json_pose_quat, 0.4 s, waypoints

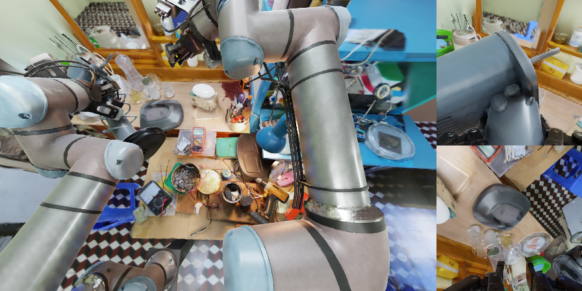R 737 150 515, 27 68 -68, -75 60 29, 30. L 658 412 453, 73 28 -62, 44 -89 11, 62. Camera 305 -13 790, 41 3 -91, 3 -100 -2
{"right": {"position": [0.737, 0.150, 0.515], "rotation": [0.276, -0.347, 0.850, 0.286], "gripper": 0.030}, "left": {"position": [0.658, 0.412, 0.453], "rotation": [0.048, -0.871, -0.227, -0.433], "gripper": 0.062}}

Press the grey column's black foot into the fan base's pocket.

{"left": {"position": [0.679, 0.425, 0.474], "rotation": [0.080, -0.829, -0.194, -0.518], "gripper": 0.022}}
